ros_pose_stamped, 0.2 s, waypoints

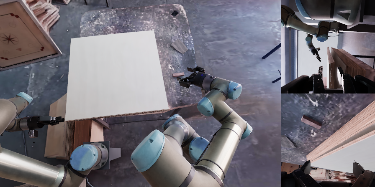R 423 -262 191, 62 48 -62, -62 79 0, 88. L 214 470 96, 6 -100 2, -5 -2 -100, 34. Camera 19 6 1012, 34 -2 -94, -6 -100 0
right_pose: {position: {x: 0.4233, y: -0.2619, z: 0.1912}, orientation: {x: -0.294, y: 0.850, z: 0.142, w: 0.414}}
right_gripper: {position: 0.0876}
left_pose: {position: {x: 0.2139, y: 0.4695, z: 0.0957}, orientation: {x: -0.037, y: 0.700, z: -0.713, w: 0.003}}
left_gripper: {position: 0.0335}

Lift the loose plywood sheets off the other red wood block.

right_pose: {position: {x: 0.4234, y: -0.2621, z: 0.1914}, orientation: {x: -0.294, y: 0.850, z: 0.141, w: 0.414}}
right_gripper: {position: 0.0874}
left_pose: {position: {x: 0.2151, y: 0.4644, z: 0.0938}, orientation: {x: -0.039, y: 0.697, z: -0.716, w: 0.003}}
left_gripper: {position: 0.0328}
